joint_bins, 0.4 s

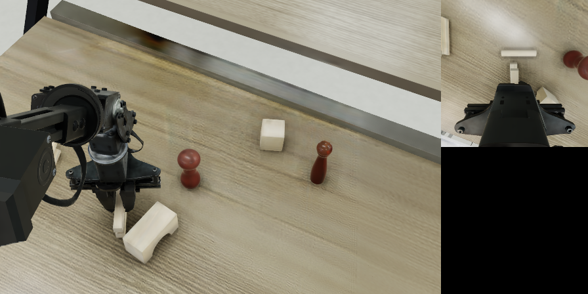R joints 18 13 30 1 48 -12, 272 87 33, -1 1 -100, 48 -88 -2, 9. Camera 13 -172 593, 54 27 -80, 44 -90 0

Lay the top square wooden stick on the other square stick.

126 132 130 128 122 129 0
